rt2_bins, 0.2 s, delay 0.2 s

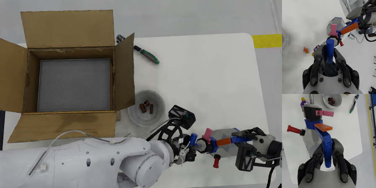R 351 -281 158, 42 63 -66, 90 -18 41, 16. L 330 -137 184, 15 -67 -72, -53 -67 51, 20. Camera 302 16 970, 24 -2 -97, -6 -100 0

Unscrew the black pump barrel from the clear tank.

0 128 122 128 135 130 128 255 129 119 129 128 133 123 255
